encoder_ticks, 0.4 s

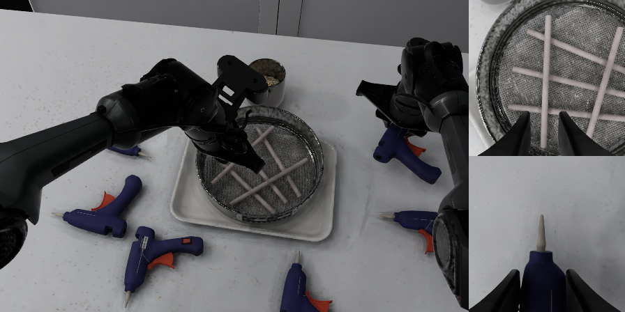R joints 10 144 -126 -5 60 35, 566 -230 56, 32 -9 -94, -37 -93 -4, 30. L joints -31 122 -98 2 46 -8, 446 40 96, 38 -17 -91, -53 -85 -6, 21. Camera 4 -47 718, 56 10 -82, 17 -98 0
2163,3688,609,1987,2726,2443,30,1697,3442,935,2071,2576,1960,21

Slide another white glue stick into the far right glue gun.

2155,3619,667,1985,2686,2433,0,1697,3441,932,2075,2571,1963,20
